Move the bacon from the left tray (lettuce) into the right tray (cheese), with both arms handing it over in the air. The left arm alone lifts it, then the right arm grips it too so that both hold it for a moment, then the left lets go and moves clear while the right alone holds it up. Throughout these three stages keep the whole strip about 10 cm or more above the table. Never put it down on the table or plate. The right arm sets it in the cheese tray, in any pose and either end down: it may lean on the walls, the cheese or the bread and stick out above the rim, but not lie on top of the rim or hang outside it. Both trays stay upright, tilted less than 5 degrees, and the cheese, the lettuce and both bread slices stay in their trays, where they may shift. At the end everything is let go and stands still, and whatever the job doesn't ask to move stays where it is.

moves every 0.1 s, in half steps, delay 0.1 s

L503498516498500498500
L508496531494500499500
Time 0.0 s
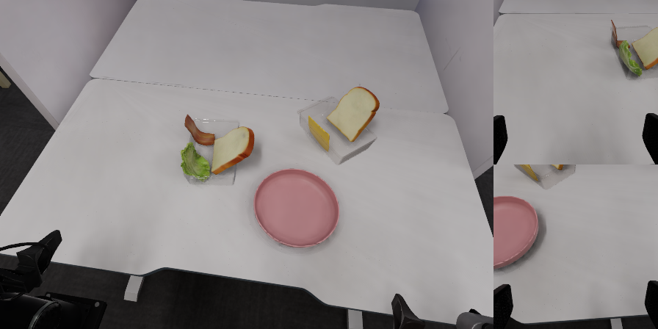C557 R567618264512561578598506481100 L414607290514550586599499484100

L517494558489500496492
L522492577487500496492
L526490587487500494500
L529494588487500494491
L532492588489502494492
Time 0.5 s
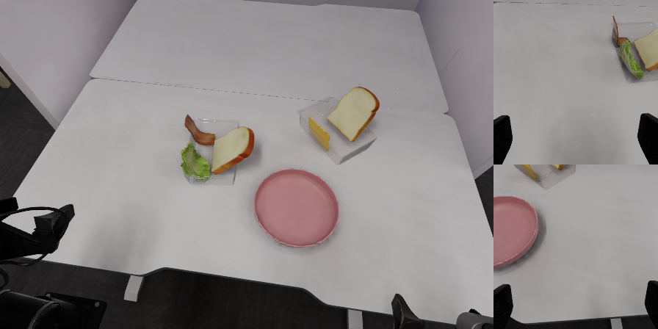C557 R567618264512561578598506481100 L417607301515558580599496485090

L533492590489502496500
L527492568493502497500
L531496568493500495491
L536502573491500496491
L538504583489500496500
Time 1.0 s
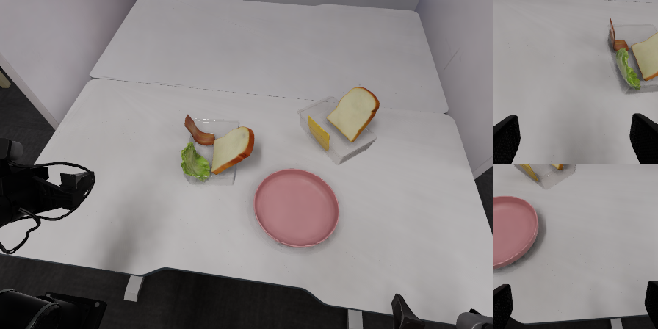C557 R567618264512561578598506481100 L423607316516565574599493485079

L530502566493500497500
L532504565493500497492
L537510570491500496492
L541512580489500496495
L534508565493502497500
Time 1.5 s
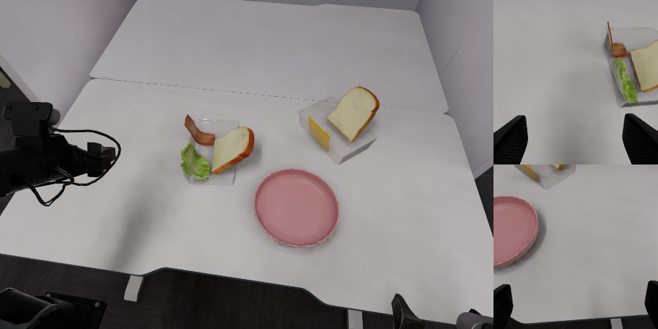C557 R567618264512561578598506481100 L429610330517571569599491486069

L538512562493500497492
L543518565491500498492
L546522575491500498500
L536516561493500497500
L538520560494500499491
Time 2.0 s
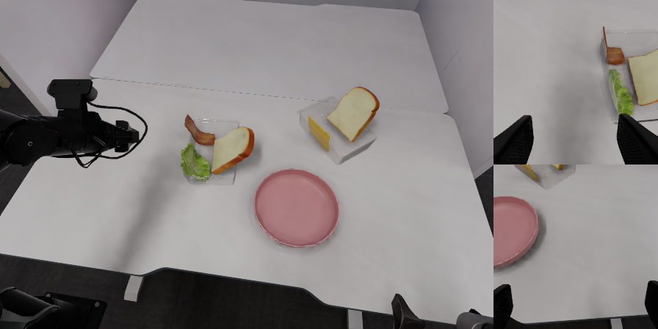C557 R567618264512561578598506481100 L436615343517576562599489487061

L542524563492500499492
L550530570491500498500
L539524556494500499500
L539528556494500499491
L543532559494498499491
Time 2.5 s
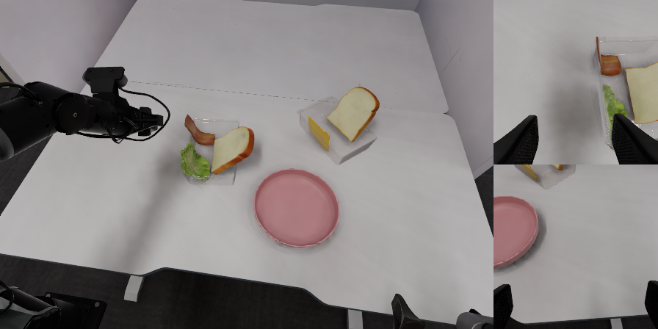C557 R567618264512561578598506481100 L443620355517581557599488488052

L547538565492498499500
L538530550494500499500
L535530544494500501500
L534532541492500501500
L535532536492498501500
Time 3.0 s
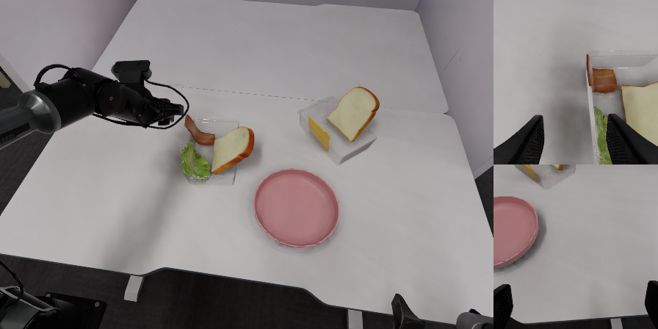C557 R567618264512561578598506481100 L450627366516583553599488489045

L528532529492498501500
L523526524494500501500
L520520519
L517516515496500501500
L517516513
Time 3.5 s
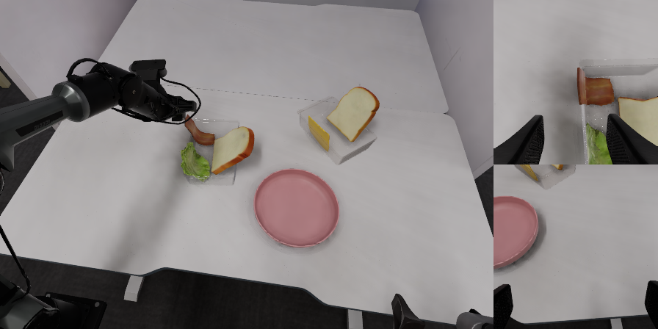C557 R567618264512561578598506481100 L454632372515585550599488491045

L514516512
L514516510496500501500
L514514510
L512512508
L509508504
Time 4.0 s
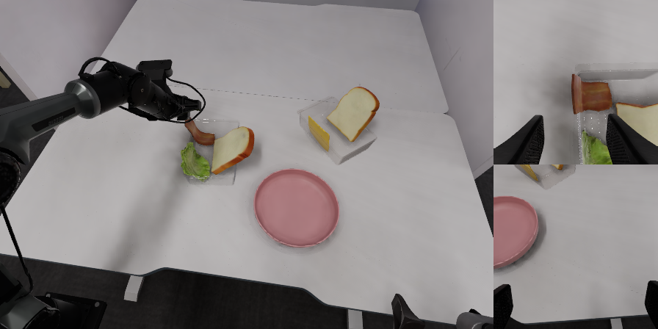C557 R567618264512561578598506481100 L456634374515586549599488491045

L508506501
L506504501
L506504501
L506504501
L504504499
L504504499
L504504499
L504504499
L504504499
L506504499
L504504499
L504504499
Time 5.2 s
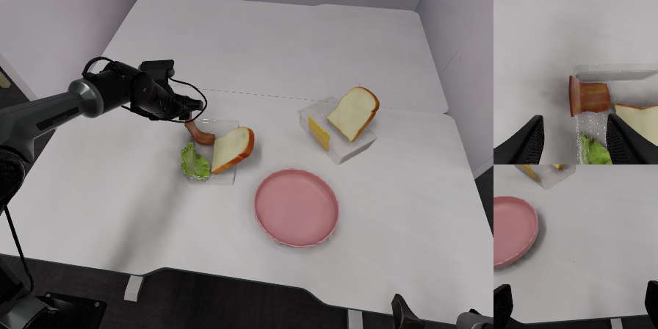C557 R567618264512561578598506481100 L457635375515586549599488491045

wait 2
L499514504499500492500
L495526507499500484500
L497546517503500471500
L499558527503500461500
L500544524504500469500
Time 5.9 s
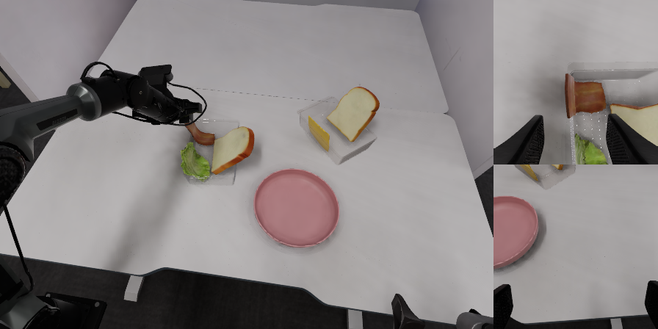C557 R567618264512561578598506481100 L458640375524584548597478490045

L506534523505498481495
L506528523504498491495
L508528523503498495500
L508526521
L506514519
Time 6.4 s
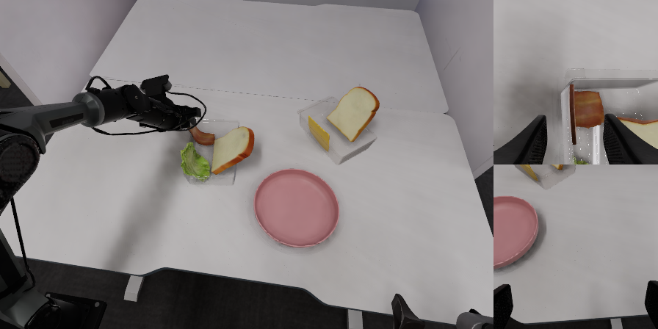C557 R567618264512561578598506481100 L459648379533581548594467491041

L505508517504498497491
L505508515504498497491
L507508515504498497495
L505504513
L504500509
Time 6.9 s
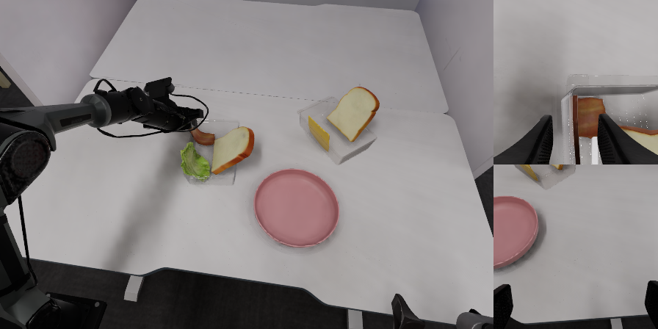C557 R567618264512561578598506481100 L460651381534581548594466491032

L503498508504500499493
L501496508504500499493
L501498508504500499481
L501498508502498500484
L501498508502498500482
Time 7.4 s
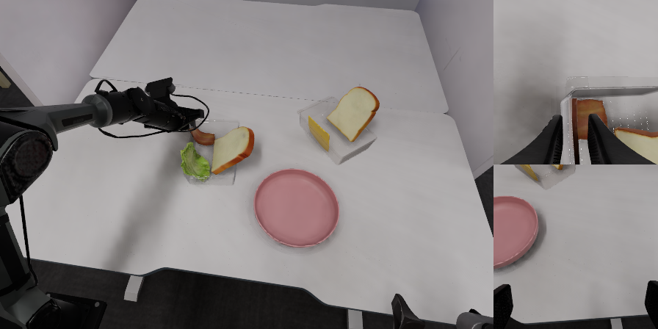C557 R567618264512561578598506481100 L460652382534580549594466491015

L501498506502498498489
L501494504
L501488504
L501488504
L501490504
